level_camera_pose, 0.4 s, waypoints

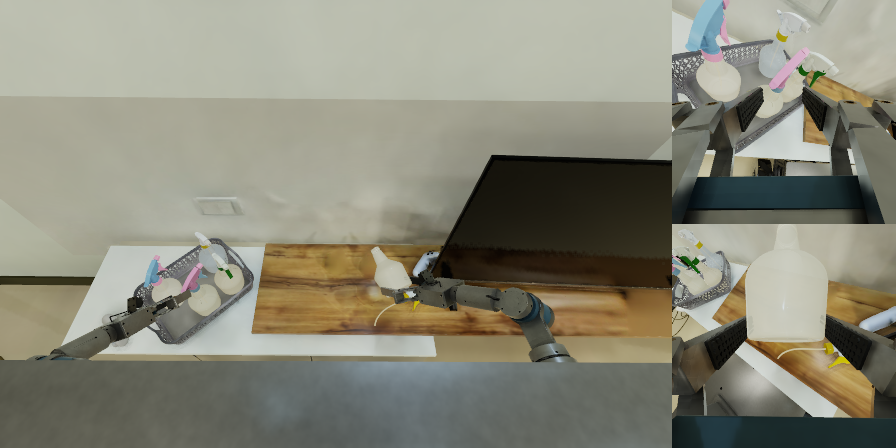R 173 855 403, -51 73 45, 82 25 51, 84. L -438 850 361, 22 69 69, 91 -40 11, 53. Base. Camera 1040, 0 81 59, 100 0 0
R543714351449573545582525551084 L390712340522569569591460511053 B500500500

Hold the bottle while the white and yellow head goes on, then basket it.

R544704349433562541559510580078 L414707341535567566586449506054
